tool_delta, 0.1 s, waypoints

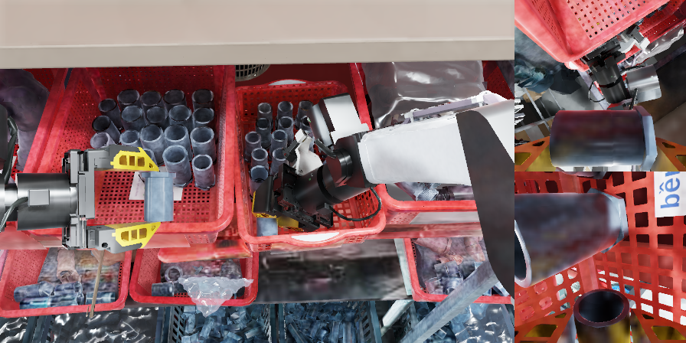R 22 586 331, -61 79 8, 78 62 -6, 34. L -125 418 259, 85 43 31, -3 -55 83, 56. Camera 616, 0 82 58, 100 0 0

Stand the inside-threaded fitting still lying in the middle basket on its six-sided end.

R505479447479532453493 L500500500500500500490
